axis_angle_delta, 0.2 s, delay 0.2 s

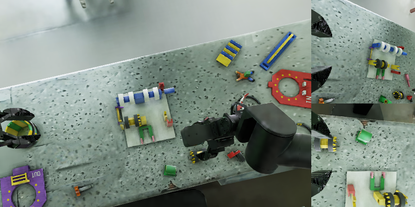R 289 -170 113, 1 31 -95, 100 8 4, 61. L 400 300 211, 14 -56 -82, -97 -25 0, 55. Camera 148 -13 1018, 31 -5 -95, -17 -99 0

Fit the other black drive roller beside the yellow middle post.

right position: -1.6 -2.0 -1.5; rotation: -0.80 0.60 0.10 2.1; gripper: 6.2
left position: 0.0 0.0 0.0; gripper: 5.6
